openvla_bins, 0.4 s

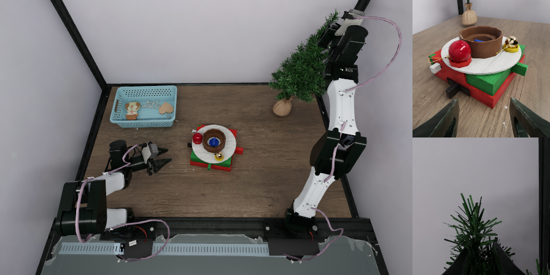R 440 -389 815, 12 -86 50, 97 20 11, 19. L -156 71 932, 90 -22 37, 39 78 -49, 43. Camera 952, -2 -52 -85

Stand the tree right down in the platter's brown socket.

106 128 112 121 123 120 0 128 128 128 128 128 128 120
